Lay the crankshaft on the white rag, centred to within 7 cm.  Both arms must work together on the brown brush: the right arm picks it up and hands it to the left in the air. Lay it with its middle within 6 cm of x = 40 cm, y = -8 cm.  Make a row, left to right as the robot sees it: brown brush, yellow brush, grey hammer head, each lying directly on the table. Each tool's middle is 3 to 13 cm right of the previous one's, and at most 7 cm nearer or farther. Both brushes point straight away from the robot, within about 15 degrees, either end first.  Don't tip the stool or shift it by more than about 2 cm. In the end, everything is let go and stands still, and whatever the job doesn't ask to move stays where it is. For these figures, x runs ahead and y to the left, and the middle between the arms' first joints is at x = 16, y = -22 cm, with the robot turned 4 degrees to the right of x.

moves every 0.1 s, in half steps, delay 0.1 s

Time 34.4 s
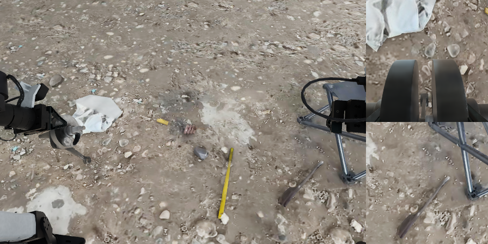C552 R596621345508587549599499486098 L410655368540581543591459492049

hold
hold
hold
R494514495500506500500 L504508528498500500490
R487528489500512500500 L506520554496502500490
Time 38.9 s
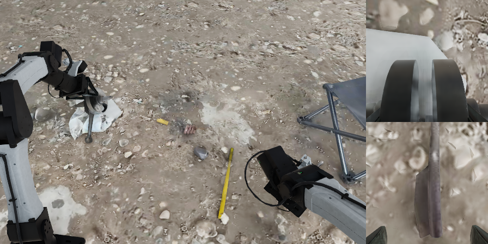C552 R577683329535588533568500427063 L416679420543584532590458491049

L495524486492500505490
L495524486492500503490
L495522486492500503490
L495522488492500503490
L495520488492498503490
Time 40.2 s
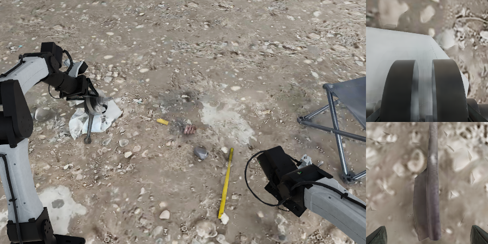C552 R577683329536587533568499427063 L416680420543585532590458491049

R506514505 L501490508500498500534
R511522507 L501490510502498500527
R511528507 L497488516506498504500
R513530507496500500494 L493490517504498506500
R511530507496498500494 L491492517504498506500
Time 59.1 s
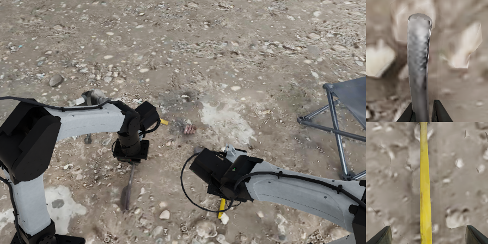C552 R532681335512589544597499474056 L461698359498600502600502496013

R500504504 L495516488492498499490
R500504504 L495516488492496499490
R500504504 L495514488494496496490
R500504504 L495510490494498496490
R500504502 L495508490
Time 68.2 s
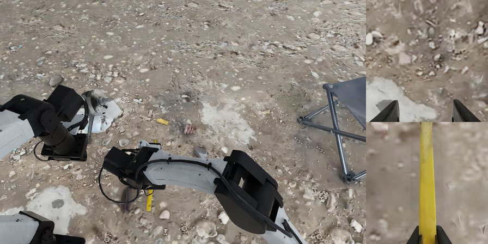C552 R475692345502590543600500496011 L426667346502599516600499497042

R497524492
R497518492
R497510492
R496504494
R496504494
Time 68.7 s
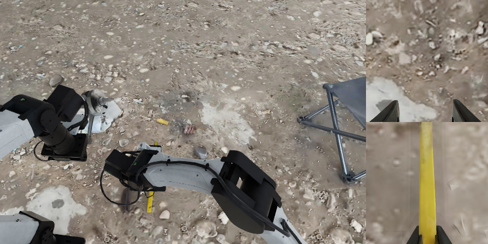C552 R475695345502590543600499496011 L426667346502599516600499497042

R496504494
R498502494
R500502498
hold
hold
hold
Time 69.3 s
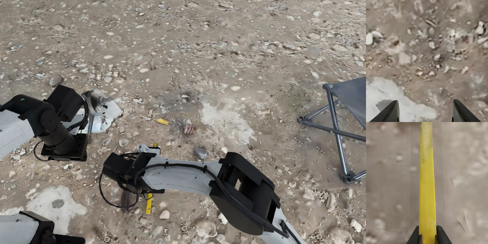C552 R475695344503589545600499495011 L426667346502599516600499497042

hold
hold
R500498500500498500531
R498498498500498500531
R500498498500498500521
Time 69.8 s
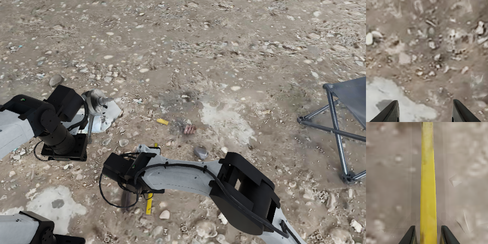C552 R475695344503589545600499495039 L426667346502599516600499497042

hold
R500466498
R498432498
R498384504500494504500
R489342515503490512500
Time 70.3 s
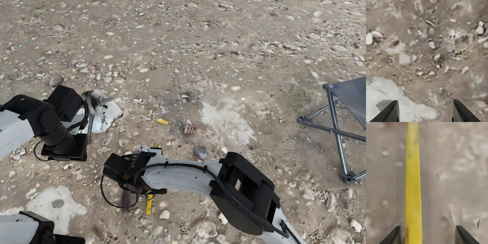C552 R478692343508590542600493495040 L426667346502599516600499497042

R485360515503492516505
R504390528499478516505
R537428537491466509500
R568456543484454499500
R574468542480446498500
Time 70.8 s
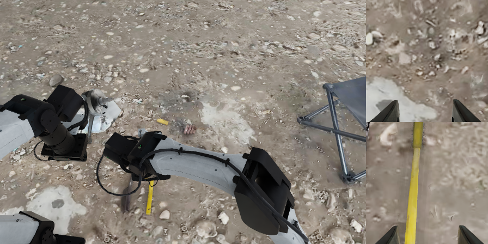C552 R482677348502591541600494508045 L426667346502599516600499497042

R569474535480440498507
R563476529480436500507
R560474527480436502507
R560474527480434502500
R559472529480434504506
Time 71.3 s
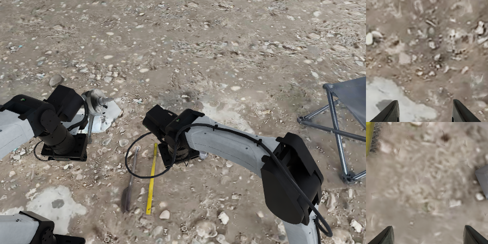C552 R498678358497596528592492539054 L426667346502599516600499497042

R560474525480434502500
R556478524482438503506
R542476525487446509500
R530478524491454511500
R518478521493462511500
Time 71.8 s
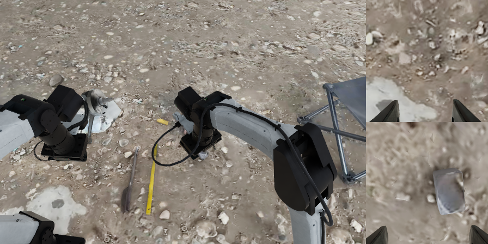C552 R513680363495599514576495565062 L426667346502599516600499497042

R507484517497472510500
R501492516499482512500
R501500512497488510500
R503506508497492510500
R502510506495494508500
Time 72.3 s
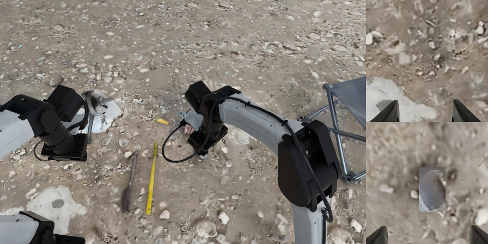C552 R515679366492599513569496573062 L426667346502599516600499497042

R506514504495496508500
R506514504495496506500
R506514502493498507500
R502510500495498506500
R500506498495498508500
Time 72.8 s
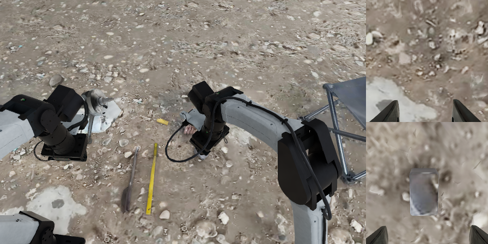C552 R517681367492599513568496573062 L426667346502599516600499497042

R498502498495498508500
R498500498495498508500
R498500498495498508500
R498500498495498508500
R498500498496498506500
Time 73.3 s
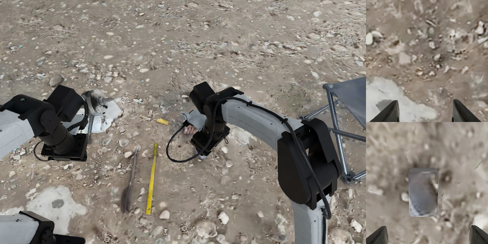C552 R517682367491599511568498573062 L426667346502599516600499497042

R496500498
R496498498
hold
hold
hold
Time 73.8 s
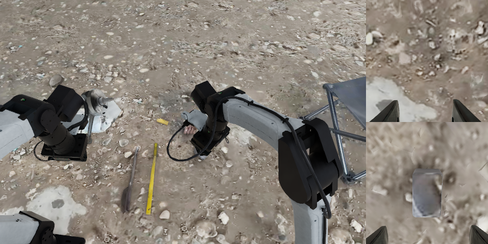C552 R517682367489599510567500574062 L426667346502599516600499497042

hold
R496518504
R493534507500500502500
R492550505496498500493
R496552498494498498493
R496544500
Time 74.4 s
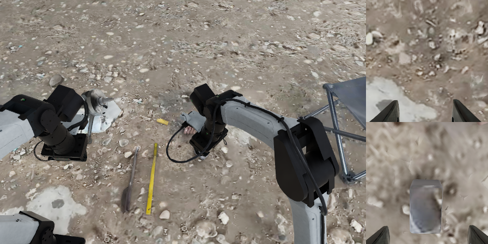C552 R515688368488599510567501574056 L426667346502599516600499497042

R496530500
R496524500
R496522498498498500500
R496524498
R496524496
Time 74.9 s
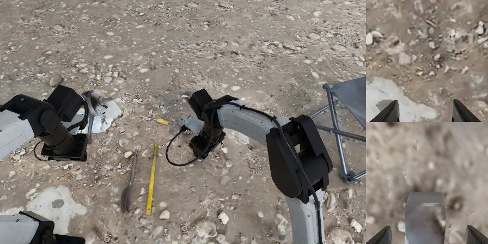C552 R514692369487599510566501575056 L426667346502599516600499497042

R496524498496498500500
R496520496
R498514498
R498506498
R498504498
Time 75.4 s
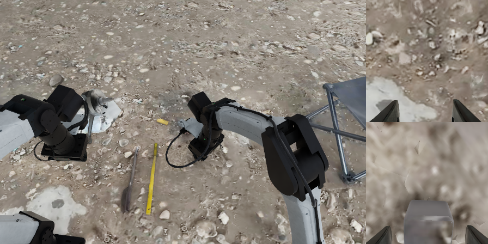C552 R514695369487599509566502575056 L426667346502599516600499497042

hold
R500504498
R500504498
R500504498
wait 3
R500500500500500500460
R500500500500500500460
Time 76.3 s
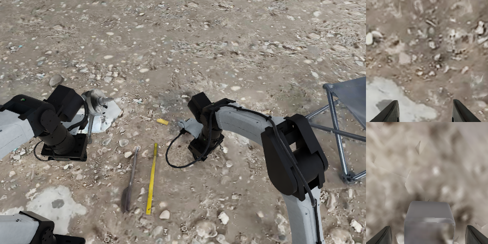C552 R514696369487599508566502575035 L426667346502599516600499497042

R500500500500500500466
R500500500500500500474
R500500498500500500474
R500500498500500500474
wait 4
R498472498
R496446496
R481406487502506502490
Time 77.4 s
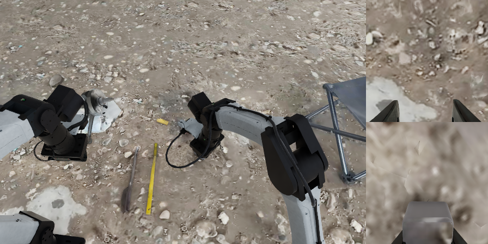C552 R515695368488599506566503575027 L426667346502599516600499497042

R465370485506514504490
R432372483517524509490
R416384479525534512490
R430406478523536510490
R439424471519544507490
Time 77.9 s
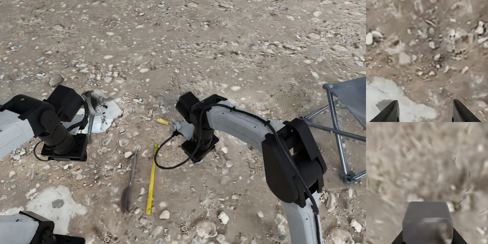C552 R506686357491600503572505569027 L426667346502599516600499497042

R445436468516548505490
R452440472516544505490
R447448468516544505490
R449458466516548505490
R460460475516540505490
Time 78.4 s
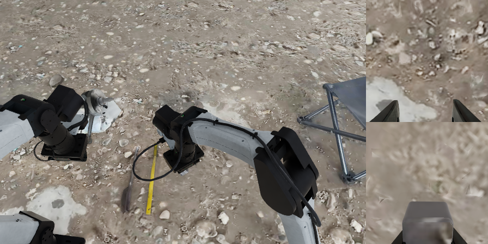C552 R496686348494600506586502552027 L426667346502599516600499497042

R473482486514532505490
R484500503514526505490
R493502509512520503490
R495502508512514501490
R493506511510508501490
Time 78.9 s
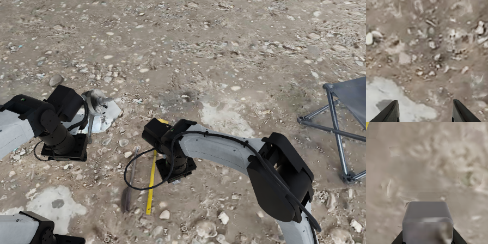C552 R492690344494599509591502540027 L426667346502599516600499497042

R495508510510506499490
R497506510510506499490
R497502510510504499490
R495498510510504499490
R493498513510504499490
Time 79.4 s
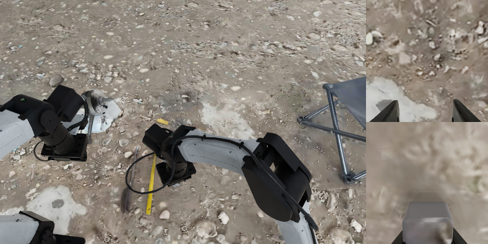C552 R492695344494599509592502539027 L426667346502599516600499497042

R495500512510504499490
R495500510510504499490
R495498510508504499490
R495498510508504501490
R495498510508502501490
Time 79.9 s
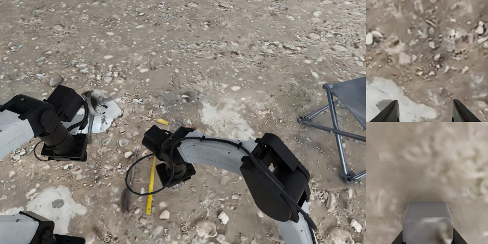C552 R492695344494599510592501539027 L426667346502599516600499497042

R495498510508502501490
R495498510506502500490
R495498510506502500490
R495498510506502500490
R495498510506502500490
R496498504504502502522
R498496498502500502522
R500496498500500500518
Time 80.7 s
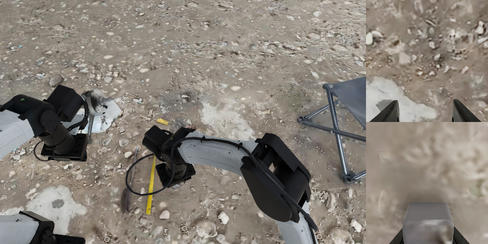C552 R492696344494599511592502539047 L426667346502599516600499497042

R500490500
R498462502
R496436504
R491392511508500505500
R478354522515500513500
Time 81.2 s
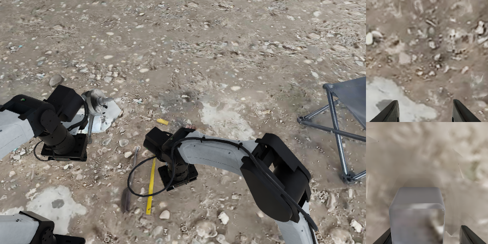C552 R495694342499600506592499539047 L426667346501599516600499497042

R478328522521500516500
R476358524524500518500
R480360520526500518500
R489378513523502512500
R489378513525502512500
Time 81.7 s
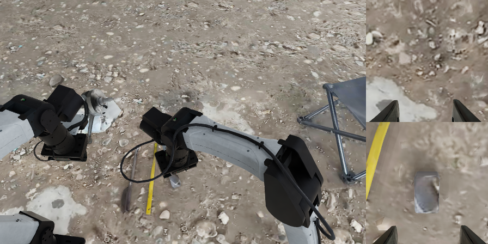C552 R493674343494599511592502540047 L426667346501599516600499497042

R489398515523502512500
R493422515521502510500
R497442512517504507500
R499450510514504505500
R499450508514504505500
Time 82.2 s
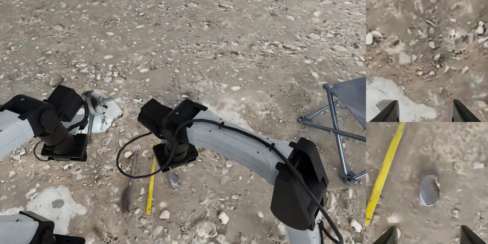C552 R492667344491598515592502540047 L426667346501599516600499497042

R497450508512502505500
R497454508513502507500
R498468506508502505500
R500486502
hold
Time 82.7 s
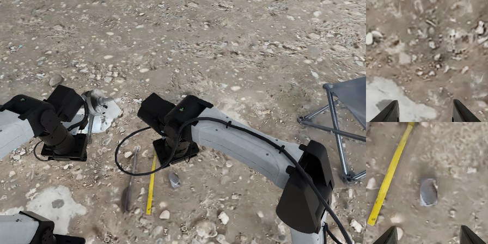C552 R492660345488597521592503539047 L426667346501599516600499497042

R500506500
R500508500
R500506500
R500508500
R500506500
R500506500
R500506500
R500506500
R500506500
R500506500
R500506500
R500506500
R500506500
R500506500
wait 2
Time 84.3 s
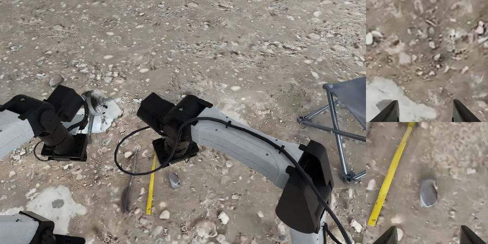C552 R492661345489597521592502539047 L426667346501599516600499497042

hold
hold
hold
hold
hold
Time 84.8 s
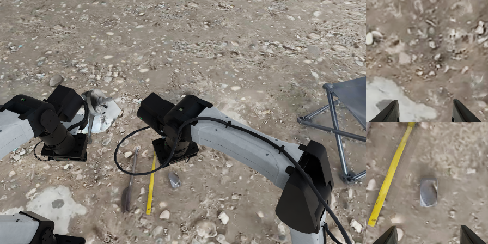C552 R492661345489597521592502539047 L426667346501599516600499497042

hold
hold
hold
hold
hold
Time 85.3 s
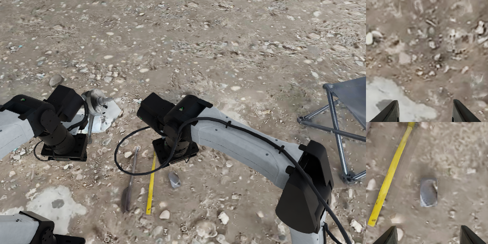C552 R492661345489597521592502539047 L426667346501599516600499497042

done
